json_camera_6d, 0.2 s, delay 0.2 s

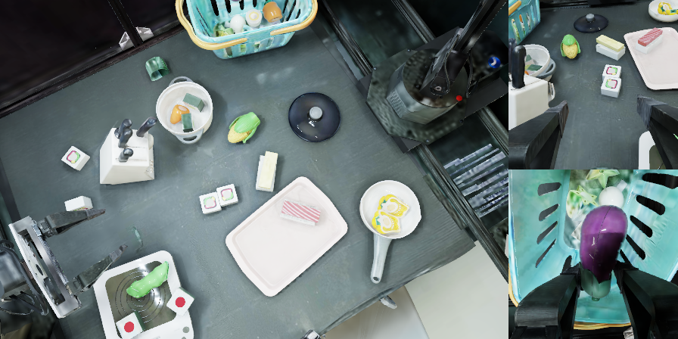R -1 -362 643, -2 23 97, -46 -87 19, 25. L -229 97 528, 79 -46 41, 55 82 -15, 60. Camera 700, 0 -23 -97
{"right": {"position": [-0.001, -0.362, 0.643], "rotation": [-0.886, 0.448, -0.118, -0.463, -0.865, 0.192], "gripper": 0.025}, "left": {"position": [-0.229, 0.097, 0.528], "rotation": [0.266, -0.349, -0.899, 0.554, 0.818, -0.154], "gripper": 0.060}}

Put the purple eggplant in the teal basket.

{"right": {"position": [0.001, -0.348, 0.695], "rotation": [-0.878, 0.467, -0.107, -0.479, -0.854, 0.204], "gripper": 0.000}, "left": {"position": [-0.229, 0.097, 0.528], "rotation": [0.266, -0.349, -0.899, 0.554, 0.818, -0.154], "gripper": 0.060}}
